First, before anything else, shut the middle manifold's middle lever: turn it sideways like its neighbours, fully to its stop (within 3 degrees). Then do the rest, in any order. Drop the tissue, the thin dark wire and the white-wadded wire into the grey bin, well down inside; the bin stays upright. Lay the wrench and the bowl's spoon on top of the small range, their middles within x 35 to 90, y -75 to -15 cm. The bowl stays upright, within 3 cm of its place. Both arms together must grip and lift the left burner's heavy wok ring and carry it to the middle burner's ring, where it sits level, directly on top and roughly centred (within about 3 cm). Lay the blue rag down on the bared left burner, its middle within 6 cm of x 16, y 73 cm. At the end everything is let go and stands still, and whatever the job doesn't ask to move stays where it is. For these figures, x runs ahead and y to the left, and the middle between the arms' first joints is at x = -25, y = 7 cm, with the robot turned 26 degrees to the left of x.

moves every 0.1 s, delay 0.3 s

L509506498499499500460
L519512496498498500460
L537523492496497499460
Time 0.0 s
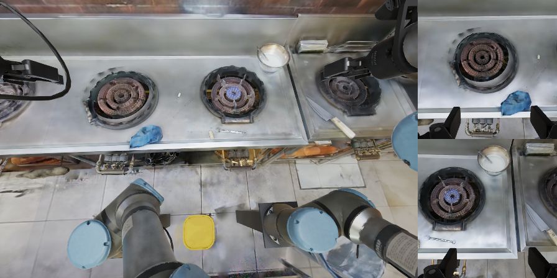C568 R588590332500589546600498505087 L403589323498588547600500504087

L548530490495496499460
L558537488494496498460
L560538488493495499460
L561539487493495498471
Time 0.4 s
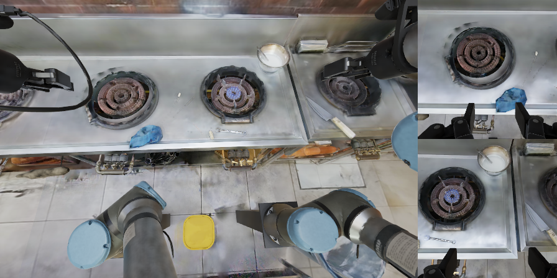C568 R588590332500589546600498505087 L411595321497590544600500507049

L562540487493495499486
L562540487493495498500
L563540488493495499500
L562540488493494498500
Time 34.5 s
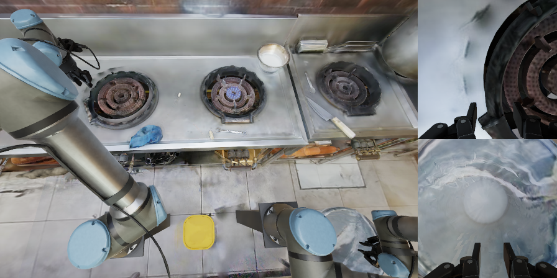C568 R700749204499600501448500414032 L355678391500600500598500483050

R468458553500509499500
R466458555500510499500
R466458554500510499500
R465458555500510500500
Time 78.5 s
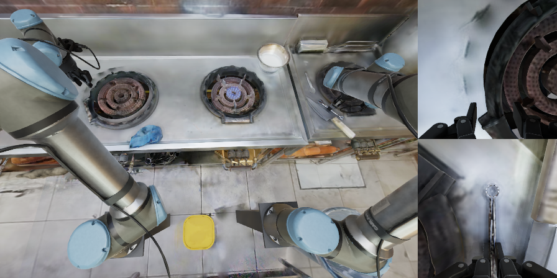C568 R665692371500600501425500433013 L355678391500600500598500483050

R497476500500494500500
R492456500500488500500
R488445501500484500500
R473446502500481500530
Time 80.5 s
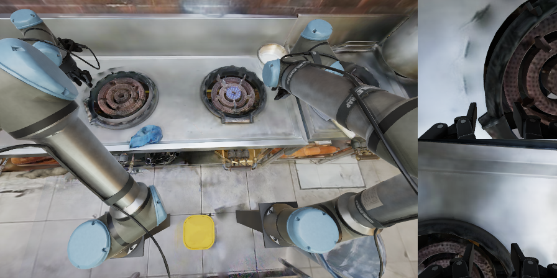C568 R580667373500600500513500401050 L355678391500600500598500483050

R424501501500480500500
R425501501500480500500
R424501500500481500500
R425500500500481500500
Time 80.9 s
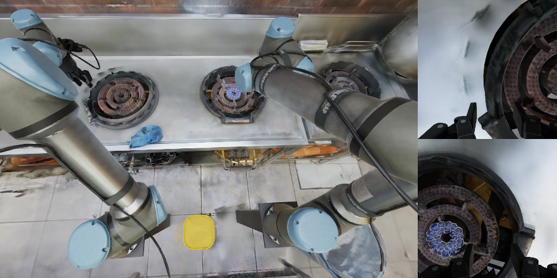C568 R552666374500600500537500407050 L355678391500600500598500483050

R425500501500481500500
R425501501500480500500
R425501501500480500500
R425501500500480500500
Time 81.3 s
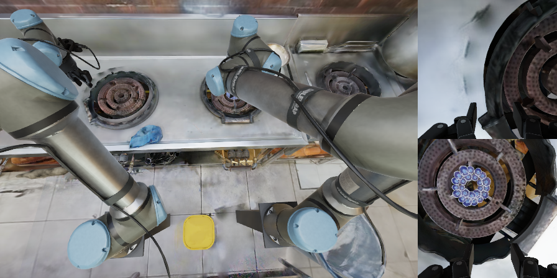C568 R525666375499600500559500419050 L355678391500600500598500483050

R425501500500481500500
R424501500500481500500
R425501501500481499500
R425501501500480499500
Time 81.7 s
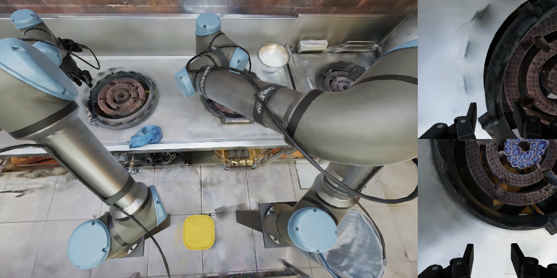C568 R497666376499600500577501436050 L355678391500600500598500483050

R425501501500480499500
R425503500499480500500
R425504500499480500500
R434516500500485500500
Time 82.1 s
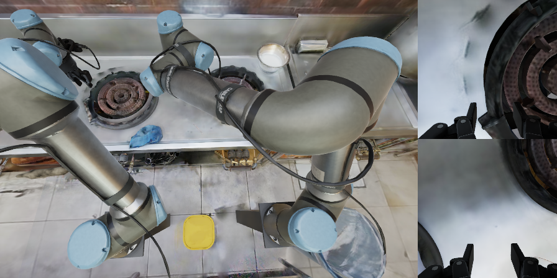C568 R469666376500600500590500457050 L355678391500600500598500483050

R442526500500489500500
R461532500500495500500
R473529500
R489518499
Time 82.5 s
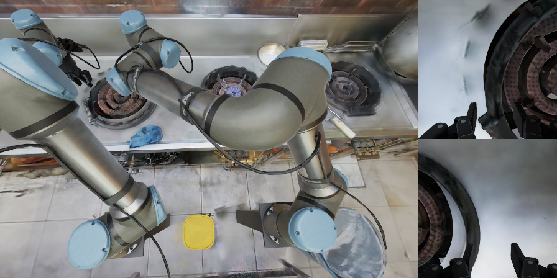C568 R443669377499600500598501478050 L355678391500600500598500483050

R495508499
hold
hold
hold
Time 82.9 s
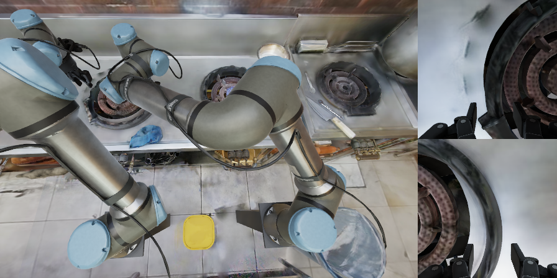C568 R434677377499600500598501482050 L355678391500600500598500483050

hold
R501508496 L501508497
R502516494 L502517494
R502524494 L502526494
R500526497 L501530496
R500528499 L500529498
R501527500 L500527499
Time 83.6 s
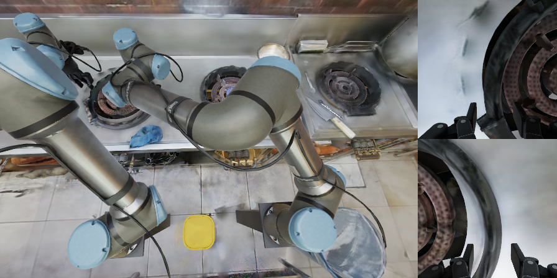C568 R435681376500600499598500482050 L355681390500600500598500483050

R501517500500500499483 L500517499500500501483
R501509500500500499483 L500510499500500501483
R500503500500500499476 L501503499500500500477
R500502500500499500492 L501501501500500500492
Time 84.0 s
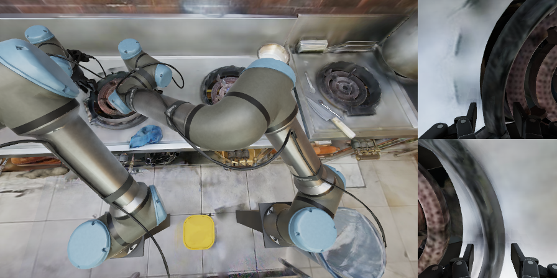C568 R435689375499600500598501482050 L355690389500600500598500483050

R500502500500500500493 L501501500500500500493
hold
hold
hold
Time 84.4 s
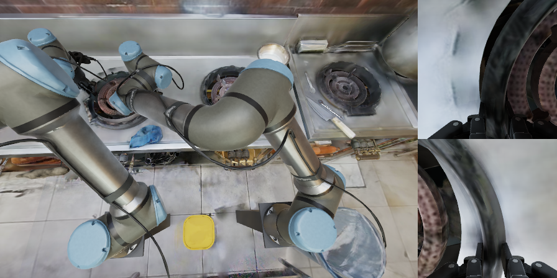C568 R435692375500600500598500482025 L355693389499600500598501483025

hold
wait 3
R500500500500500500474 L500500500500500500475
R500500500500500500474 L500500500500500500475
R500500500500500500476 L500500500500500500476
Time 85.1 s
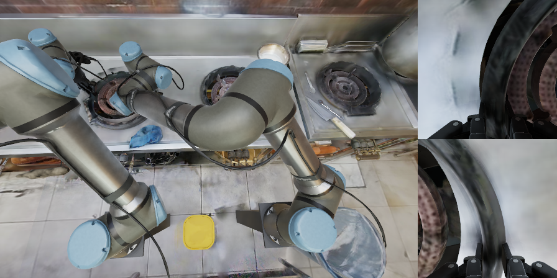C568 R435692375500600500598500482025 L355693389499600500598501483025

R500500500500500500476 L500500500500500500476
R500500500500500500476 L500500500500500500476
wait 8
R501499500 L499499500
R503499500 L498499501
R504498499 L496498501
R505498499 L495498501
R505498499 L495498501
R504498500 L494498501
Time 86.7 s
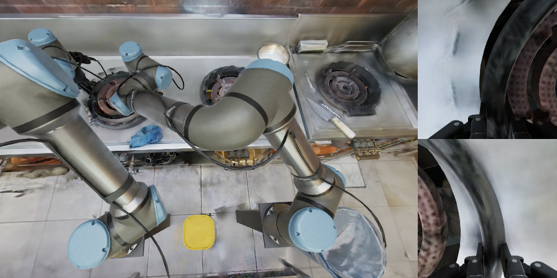C568 R435692375500600500598500482023 L356693389499600500598501483023

R504496501 L494496501
R504494501 L494494501
R504491501 L494491501
R503488501 L493487501
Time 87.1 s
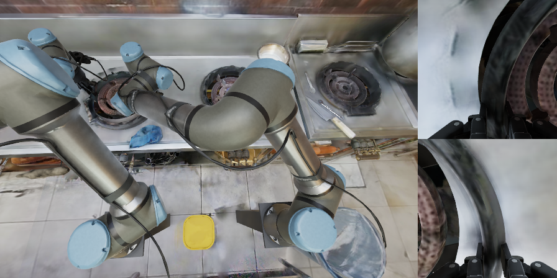C568 R435692375499600500598501482023 L356693389500600500598500482023

R502485502 L493483502
R502485502 L492481503
R502487502 L492484503
R502489502 L493486502
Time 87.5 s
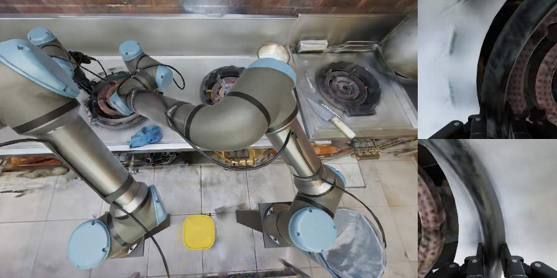C568 R436690374500600499598500482023 L356692388501600499598499482023

R502492502 L493489502
R502494502 L493490502
R503496502 L493492502
R503496502 L493492502
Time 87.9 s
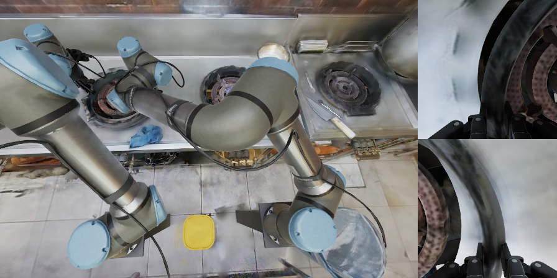C568 R436687374500600499598500482023 L356689389501600499598499482023

R503496502 L493492502
R502496502 L493492502
R502496502 L493493502
R503496502 L493493502
R504491502 L493488502
R505486502 L493483503
R507477502 L495474503
R509472502 L497468503
R516469503 L505464504
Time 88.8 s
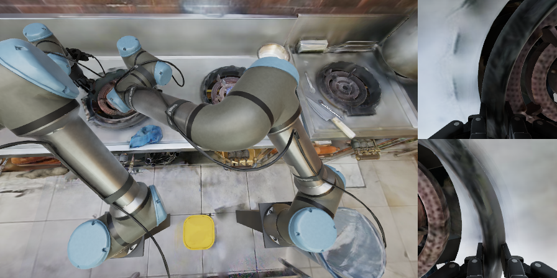C568 R436686374500600499598500482023 L356688389501600499598499482023

R523469504 L511464505
R536477505 L524472506
R544484505 L533479506
R555493506 L543488507
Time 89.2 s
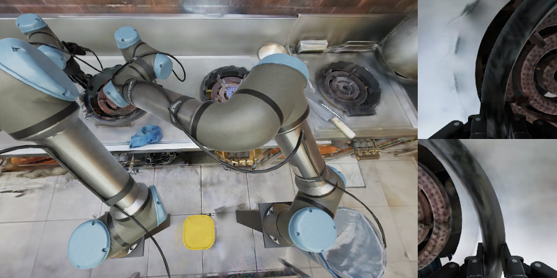C568 R439677375499600500598500482023 L359679389501600499598499482023

R558496507 L547490508
R561498507 L550493508
R561497507 L550493508
R562497507 L550493508
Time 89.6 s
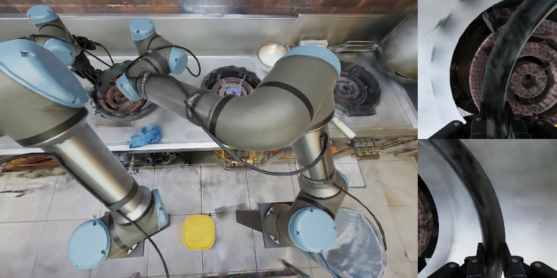C568 R454672376499600500598501482023 L374675390501600499598499482023

R562497507 L550493508
R562498507 L550493508
R562498507 L550493508
R562498507 L550493508
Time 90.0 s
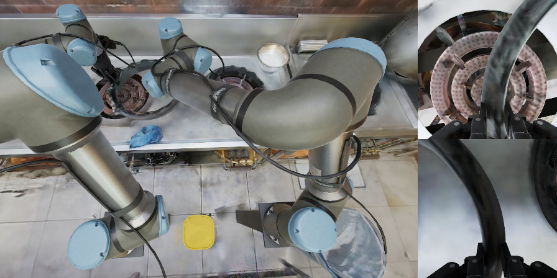C568 R474672378499600499598501482023 L395675392501600499598499482023

R562498506 L550494508
R561498506 L550494508
R562498507 L550494509
R562499506 L551495509
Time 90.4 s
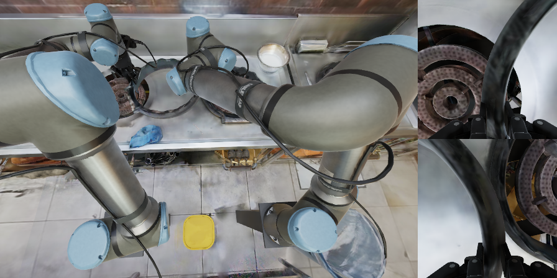C568 R493672380499600499598501482023 L413674394501600499598499482023

R562498506 L551496509
R562498506 L551496509
R562498506 L550496509
R562499506 L550496509
